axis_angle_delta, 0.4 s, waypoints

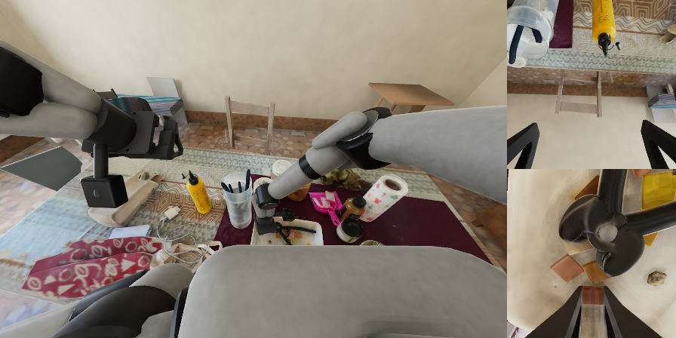R 335 19 17, 0 0 -100, -98 -17 0, 17. L 314 254 443, 55 -5 -84, 5 100 -3, 89. Base. Camera 63 59 649, 69 0 -72, 1 -100 0

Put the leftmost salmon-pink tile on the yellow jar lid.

right position: 0.6 -0.5 4.9; rotation: -0.25 0.94 -0.24 0.6; gripper: 1.3
left position: 0.0 0.1 0.0; rotation: 0.95 0.17 -0.26 0.3; gripper: 8.9
